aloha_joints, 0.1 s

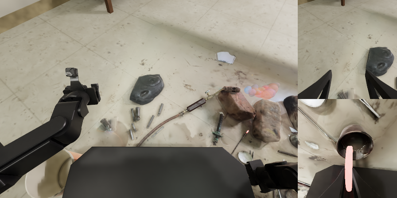R joints 28 40 4 -94 -120 -63 21, 210 -369 108, -4 26 -97, -99 -17 -1, 12. L joints 9 -44 -47 116 41 55 -24, 520 269 329, 86 7 -50, 9 -100 1, 58. Torso joints 329. Base. Camera 219 27 765, 49 1 -87, 1 -100 -1
[0.150, -0.771, -0.813, 2.017, 0.710, 0.965, -0.422, 0.58, 0.482, 0.703, 0.069, -1.648, -2.101, -1.098, 0.369, 0.12, 0.329, 0.000, 0.000, 0.000]

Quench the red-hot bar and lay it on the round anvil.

[0.150, -0.771, -0.813, 2.017, 0.710, 0.965, -0.422, 0.59, 0.471, 0.703, 0.076, -1.613, -2.088, -1.064, 0.374, 0.00, 0.329, 0.000, 0.000, 0.000]
